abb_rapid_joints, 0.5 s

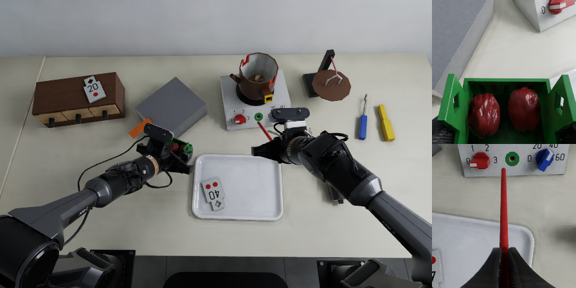R joints 43 83 -59 -9 44 33, 299 -120 187, 45 18 -88, 15 -98 -12, 7. L joints -27 87 -32 55 -7 -59, 315 144 101, 60 -35 -72, -40 -91 10, 68. Camera 0 -1 855, 41 5 -91, 5 -100 -3
T_ROB_R: MoveAbsJ [43.1,83.1,-58.9,-8.8,43.9,33.3], vmax, fine, tool0;
T_ROB_R: g_MoveTo 7.4;
T_ROB_L: MoveAbsJ [-26.6,87.0,-31.6,54.8,-6.5,-58.7], vmax, fine, tool0;
T_ROB_L: g_MoveTo 67.9;

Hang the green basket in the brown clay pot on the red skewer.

T_ROB_R: MoveAbsJ [44.2,72.6,-38.3,-30.8,9.6,18.9], vmax, fine, tool0;
T_ROB_R: g_MoveTo 0.0;
T_ROB_L: MoveAbsJ [-36.2,83.2,-42.2,76.5,16.2,-89.5], vmax, fine, tool0;
T_ROB_L: g_MoveTo 63.6;
